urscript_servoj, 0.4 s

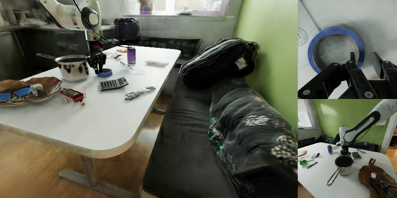R joints 2 57 23 -74 -23 128 -77, 694 233 36, -2 0 -100, -96 -28 2, 33. Camera 266 -514 324, 66 56 -50, 65 -76 3
servoj([0.0322, 1.0009, 0.4086, -1.2968, -0.4074, 2.2271, -1.3393])
rq_move(159)

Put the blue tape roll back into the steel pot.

servoj([0.0461, 1.0303, 0.3927, -1.2888, -0.4243, 2.2660, -1.3265])
rq_move(161)
